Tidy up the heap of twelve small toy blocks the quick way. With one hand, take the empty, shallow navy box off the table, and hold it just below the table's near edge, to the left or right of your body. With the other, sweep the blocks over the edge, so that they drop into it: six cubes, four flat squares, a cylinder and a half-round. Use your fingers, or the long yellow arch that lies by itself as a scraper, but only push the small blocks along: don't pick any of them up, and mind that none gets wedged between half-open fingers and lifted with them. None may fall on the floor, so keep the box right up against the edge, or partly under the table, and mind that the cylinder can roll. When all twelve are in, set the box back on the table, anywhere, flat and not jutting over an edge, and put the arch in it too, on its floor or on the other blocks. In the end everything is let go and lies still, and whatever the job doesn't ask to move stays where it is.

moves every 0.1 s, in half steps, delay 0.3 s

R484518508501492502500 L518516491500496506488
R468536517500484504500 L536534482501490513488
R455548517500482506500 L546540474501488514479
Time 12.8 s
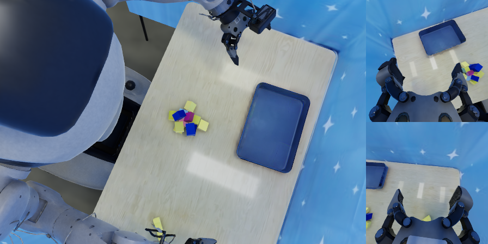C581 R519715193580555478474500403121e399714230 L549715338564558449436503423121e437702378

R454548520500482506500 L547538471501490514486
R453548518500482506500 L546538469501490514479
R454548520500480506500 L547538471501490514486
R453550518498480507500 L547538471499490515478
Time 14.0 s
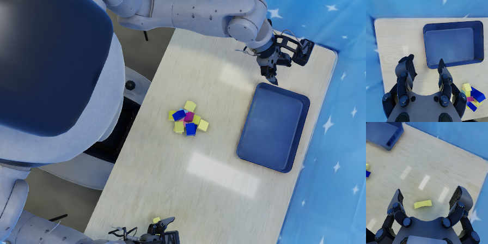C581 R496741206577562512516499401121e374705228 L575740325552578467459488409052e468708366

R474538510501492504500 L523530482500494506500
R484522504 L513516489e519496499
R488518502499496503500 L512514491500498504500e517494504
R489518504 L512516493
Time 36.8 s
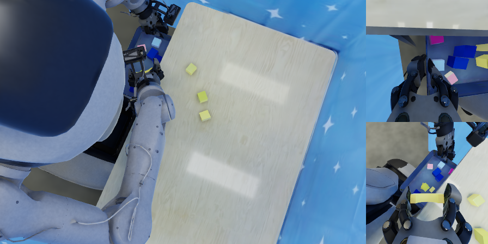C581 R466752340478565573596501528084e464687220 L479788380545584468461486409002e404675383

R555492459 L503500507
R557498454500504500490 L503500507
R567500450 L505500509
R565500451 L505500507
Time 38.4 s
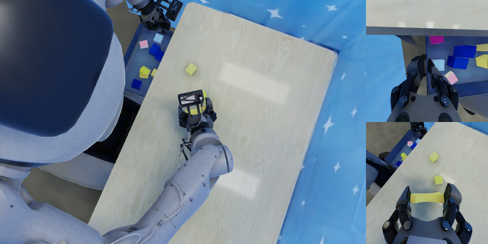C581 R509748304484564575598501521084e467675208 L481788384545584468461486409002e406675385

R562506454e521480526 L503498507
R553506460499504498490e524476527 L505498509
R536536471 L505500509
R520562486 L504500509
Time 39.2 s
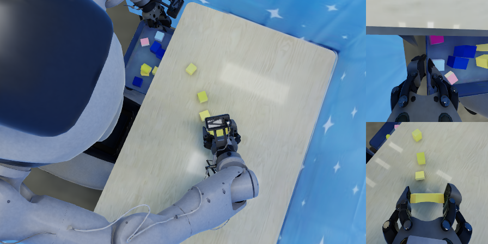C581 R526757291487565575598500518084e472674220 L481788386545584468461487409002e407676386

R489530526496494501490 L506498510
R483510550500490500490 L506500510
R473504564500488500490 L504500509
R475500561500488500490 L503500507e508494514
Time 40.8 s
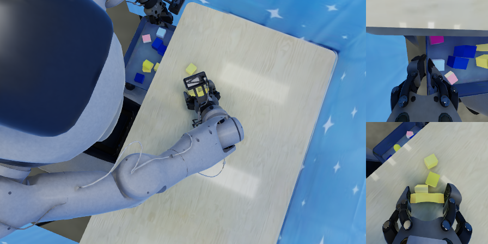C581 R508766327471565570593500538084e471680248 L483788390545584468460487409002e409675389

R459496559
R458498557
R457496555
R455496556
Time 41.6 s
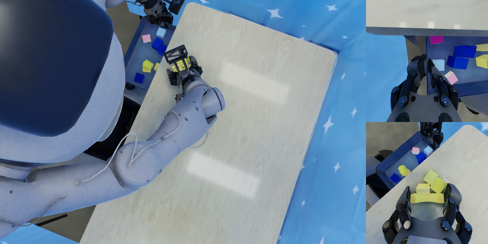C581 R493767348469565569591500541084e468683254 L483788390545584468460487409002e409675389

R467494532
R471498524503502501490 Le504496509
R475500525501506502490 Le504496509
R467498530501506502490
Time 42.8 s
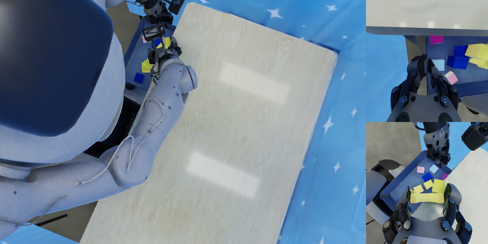C581 R478766363474566571594500535084e463688255 L483788390545584468460487409002e409675390

R493498509
R493498509
R495500504e491510499
Re492510497
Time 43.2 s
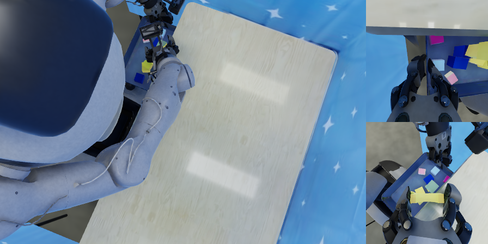C581 R476766365474565571594500534083e462690256 L483788390545584468460487409002e409675390

hold
hold
hold
R500480500 L482502503
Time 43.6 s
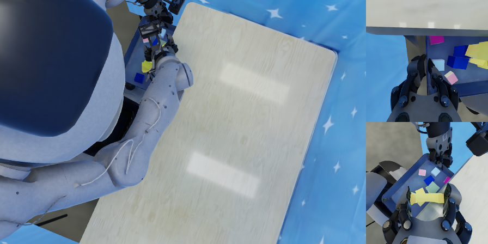C581 R475766365474565571594500534083e461691255 L483788390545584468460487409002e409674390

R501460497 L464504506498500501499
R506440498 L440506512
R507434497 L430506514
R507428497 L435498515
R506426498e506500472 L447492512
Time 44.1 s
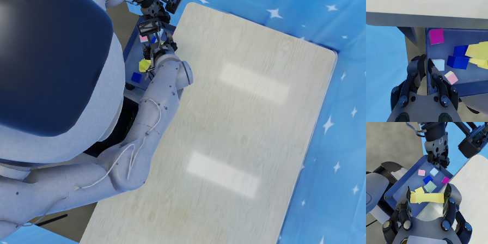C581 R475760365473565571594501534083e462690253 L478788391545583467460486409002e407672390

R507426497e503502475 L469470510
R502424499 L483452507
R506440498 L497434503
R509454495 L499426503
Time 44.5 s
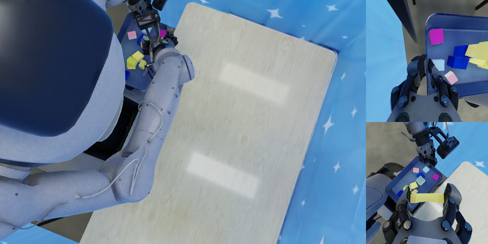C581 R475746364474565571594501534083e465689247 L468786393544583467460486409002e404667390

R509468495 L499436503
R512474491499504498490 L497438503
R516478487 L496432501
R516482487500504500490 L497440503
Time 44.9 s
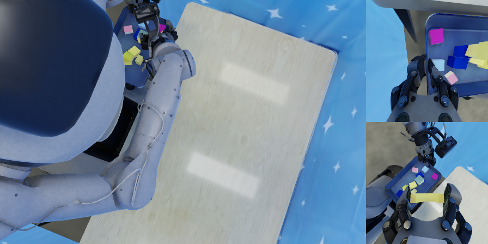C581 R475736364473565571594501535083e466687245 L468773393545583467460486409002e399657389

R523486482500506500490 L504450500
R529488476500510500490 L514452497
R535492469502510499490 L536464488
R536496467502510499490 L549480483e498524488
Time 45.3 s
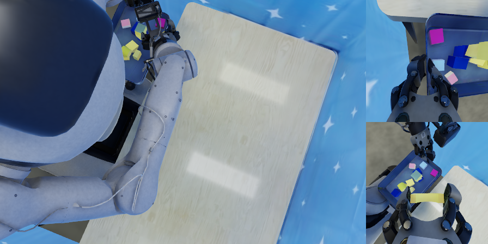C581 R478732361475565572595501532083e467687241 L467761393544583467461485409002e397650388

R536498467499510498490 L561490476e501542491
R536496467499510498490 L572494474
R536496467500508500490e492508475 L573496472
R538498466500510500490e491508478 L572498470
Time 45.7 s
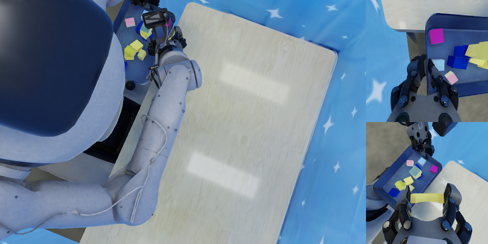C581 R484732355480565573597500525083e467687236 L475757390544584468461485409002e397650388

R535498469500510500490 L569498469e520550507
R533498468500510500490 L569498469e521554505
R536496467500510500490 L572496470
R536496467500510500490 L569496469
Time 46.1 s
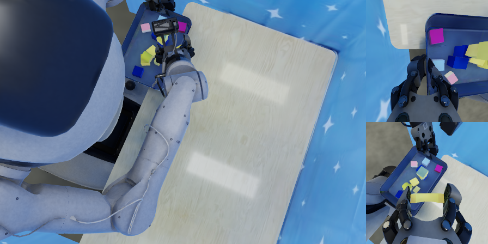C581 R491731349485565574598500520083e466687231 L488757384543584468461485409002e400658390

R539496468500510500490 L567498463
R537498468500510500490 L566498461
R539500468499512498490 L564500456
R539500468499512498490 L561500453
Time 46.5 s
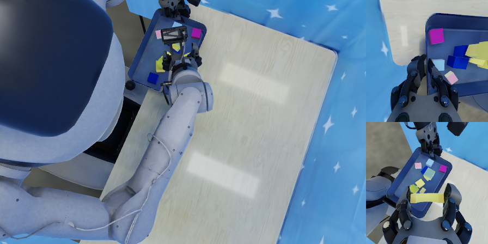C581 R497730343489565575599501514083e466687227 L502757379544584468461486409002e405667392

R538502470500510500490 L559500447
R540504471502510499490 L556500446
R540510471500508500490e493506494 L551504450
R537514475500506500490 L543506457
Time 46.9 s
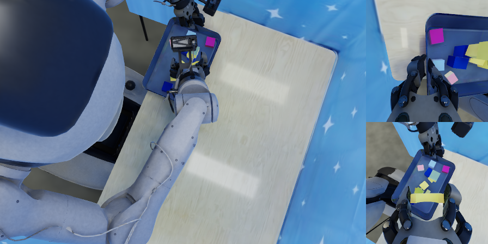C581 R503731337494565576600501507083e465687223 L513758370544584468461486409002e413675394

R526510485 L528506474
R523512489500504500490 L519510484
R524514491500506500490 L513516490
R524514491 L513518490
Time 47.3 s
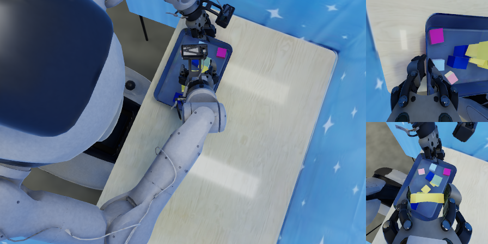C581 R510733333497565576600500503083e464687222 L521759362545583467460486409002e419682394

R516508496 L509510495
R514508497 L506508498
R512506498500502500490 L504510499
R514508497 L504512499
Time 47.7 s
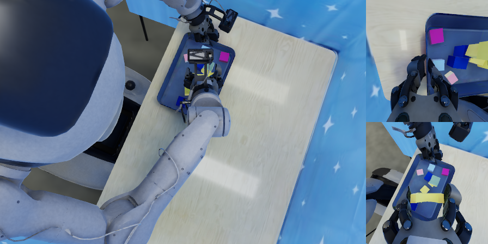C581 R514735331499565576600501501083e465687222 L523762361544583467460486409002e422684393

R512506498499504498490 L504510499
R512506498 L504508499
R509506496 L504508499
R511508496 L504508499
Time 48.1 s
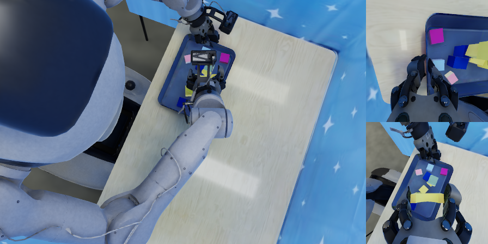C581 R516737331500565576600500499083e465687223 L523764361544584468461486409002e422685393

R507504497 L504506499
R504502500
Re505492496
Re504492494
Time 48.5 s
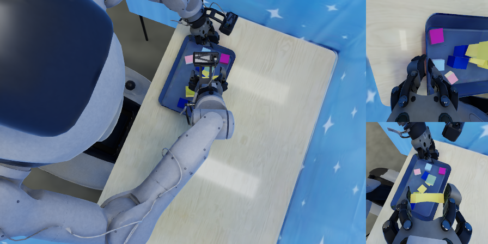C581 R517738330501565576600500499083e465687223 L523765360545583468461486409002e423686393

hold
hold
hold
hold
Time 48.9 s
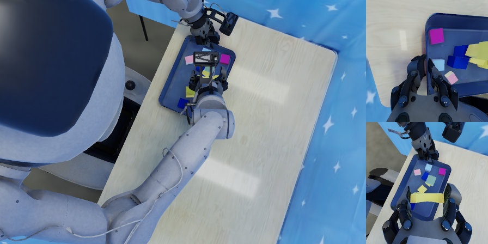C581 R517738330501565576600500499083e466686223 L524765360545583468461486409002e423686393

hold
R498526507
R497552514
R490562519
R488554524
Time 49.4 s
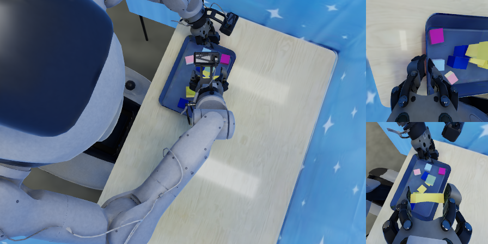C581 R518739331502565576600499498083e465687225 L524765360545583468460486409002e423686393

R480530527
R472512528501496502490
R467502526
R466500522
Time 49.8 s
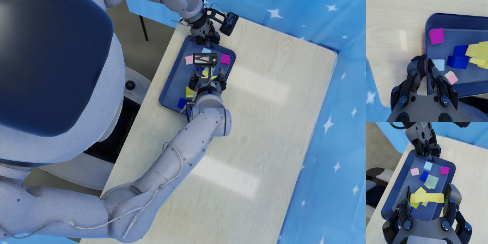C581 R516749334501565576600500498083e464689229 L524765360545583468460486409002e423686393

R465498514500496500490
R465496509
R472480489
R475466473501502502490
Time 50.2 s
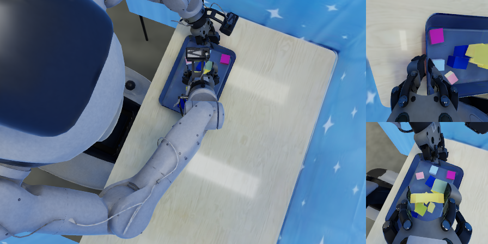C581 R510749339500565576600500500083e463691229 L524765360545583468460486409002e423686393

R483458451500506500490
R483454440499508498490
R484468431499512498490
R483480429502514499490
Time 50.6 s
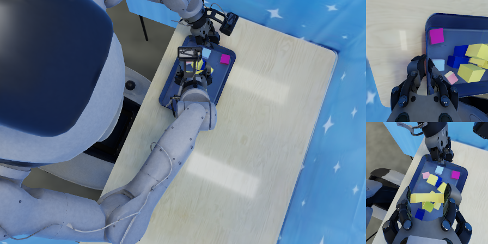C581 R505743335500565576600501499083e460691222 L524765360545583468460486409002e423686393

R482492426501514502490
R482494426500512500490
R484496431500512500490
R486496441500512500490e450506455
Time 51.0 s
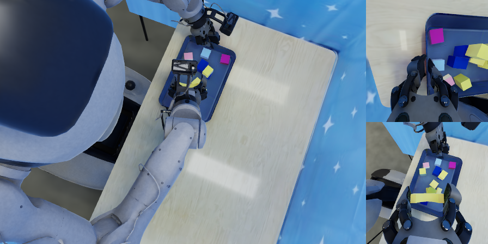C581 R502739321507565576600500490083e454691208 L524765360545583468460486409002e423686393

R486496454500510500490e456506465
R492498473
R494500479
R494496479500504500490
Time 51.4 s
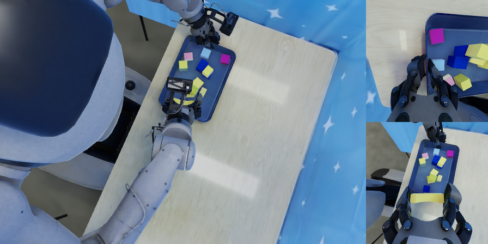C581 R499738310513565575598500482083e446691199 L524765360545583468460486409002e423686393

R493496477
R495498481500504500490
R496498484
R495498487
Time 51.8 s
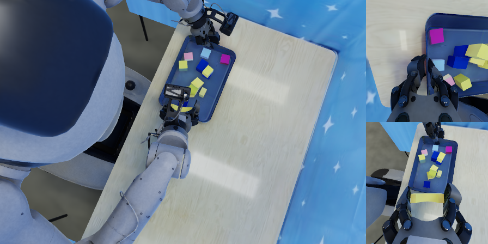C581 R498737306515565574598500480083e442691195 L524765360545583468460486409002e423686393

R496498484500504500490
R496498484
R496498491
R499498496
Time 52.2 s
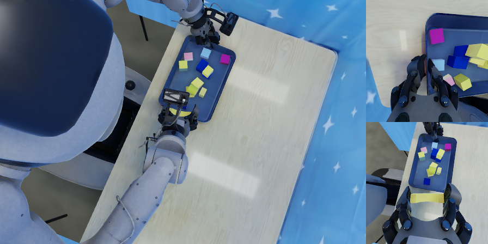C581 R498737303517565574598500478083e440690193 L524765360545583468460486409002e423686393

hold
hold
R505512524502508499490
R512528547502514499490
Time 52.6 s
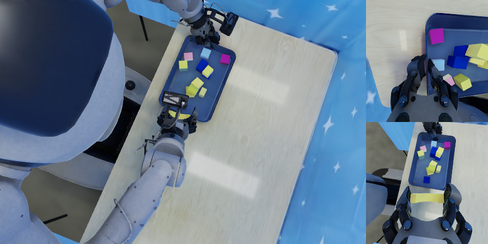C581 R497737301517566574597500477083e439691194 L524765360545583468460486409002e423686393

R510538565501516502490
R511538567501516502490
R507544557501514502490
R504552550501512502490
R501560530
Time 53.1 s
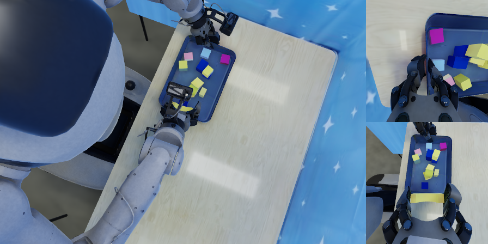C581 R502743311527565571594499465083e440696200 L524765360545583468460486409002e423686393

R495562515
R496552501e487516516
R496538501e488514513
R499516503503500501514 L500500500498500501529
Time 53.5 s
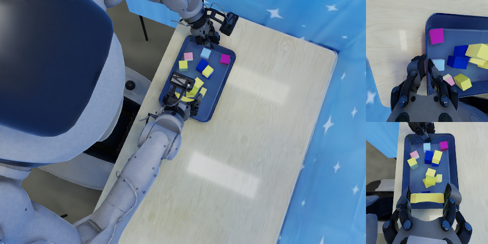C581 R503754317531565570592500460083e440700207 L524765360545583468460486409002e423686393

R500504500500500500514 L500500500498500501529
R502500499500500500512 L500500504500500500521
hold
hold
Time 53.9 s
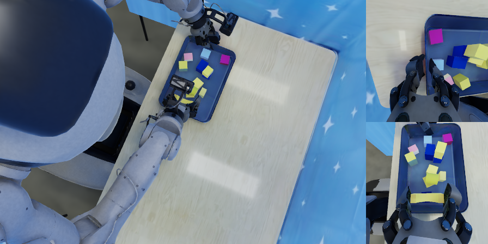C581 R502759317530565570592500461093e439702209 L524765360544583467460485409026e423686393

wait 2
R500486500 L499484503
R500474500 L497466503
R501452497 L498438505
R500440496 L495422508
